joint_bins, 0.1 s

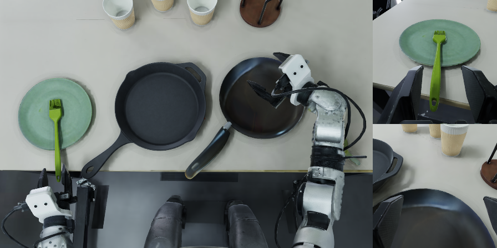R joints -53 -30 -1 48 9 14 57, 433 -142 88, 62 67 -40, 73 -68 0, 82. L joints 24 12 43 -32 -23 27 -21, 210 323 69, 93 22 -29, 22 -97 0, 39. Camera 149 8 865, 20 3 -98, 0 -100 -3

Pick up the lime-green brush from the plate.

128 128 128 128 128 128 128 255 125 131 128 142 129 120 121 119
